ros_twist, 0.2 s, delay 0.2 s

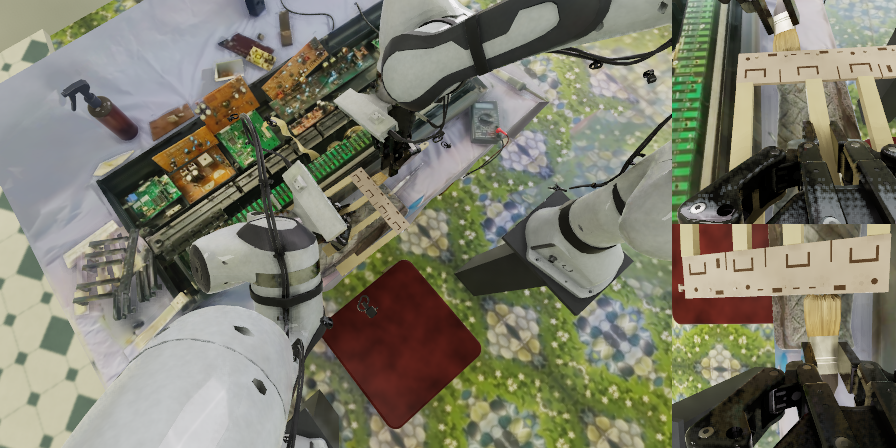R 355 -155 128, -36 27 -89, 93 -2 -37, 23. L 333 -19 130, -4 -75 -66, -100 5 0, 14. Camera 185 128 825, 20 -16 -97, -62 -78 0

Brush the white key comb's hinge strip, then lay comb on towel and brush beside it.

right_twist: {linear: {x: -0.004, y: -0.004, z: -0.003}, angular: {x: 0.00, y: 0.00, z: 0.00}}
right_gripper: {position: 0.000}
left_twist: {linear: {x: -0.001, y: -0.002, z: 0.001}, angular: {x: 0.00, y: 0.00, z: 0.00}}
left_gripper: {position: 0.000}
